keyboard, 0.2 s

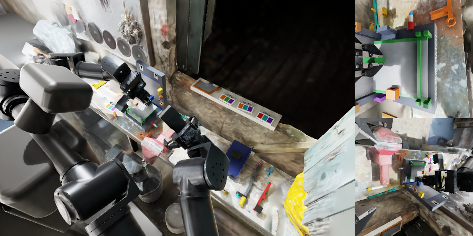R -5 580 427, -34 60 72, 68 -37 63, 107. L -157 737 710, 23 93 27, -76 0 65, 10. Camera 824, 0 77 64, 100 0 0

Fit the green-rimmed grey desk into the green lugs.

L> f2 k1 j1 x10
